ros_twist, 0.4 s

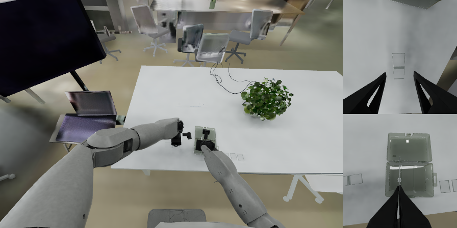R 533 -160 104, 48 -8 -88, -17 -98 0, 1. L 573 20 70, -4 0 -100, -100 0 4, 63. Base. Camera 159 59 956, 60 -1 -80, 0 -100 1

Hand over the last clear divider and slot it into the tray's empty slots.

right_twist: {linear: {x: 0.002, y: -0.003, z: -0.006}, angular: {x: 0.00, y: 0.00, z: 0.00}}
right_gripper: {position: 0.000}
left_twist: {linear: {x: 0.025, y: -0.009, z: -0.019}, angular: {x: -0.02, y: -0.13, z: 0.00}}
left_gripper: {position: 0.064}
cmd_vel: {linear: {x: 0.000, y: 0.000}, angular: {z: 0.000}}
